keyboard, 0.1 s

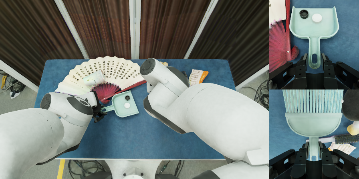R 207 783 290, 53 85 0, -1 1 100, 20. L -180 823 215, 41 90 15, 35 0 -94, 29. Camera 885, -2 93 37, 100 2 0

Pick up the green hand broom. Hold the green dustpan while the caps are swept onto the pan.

R> x20 L> f2 w1 x28
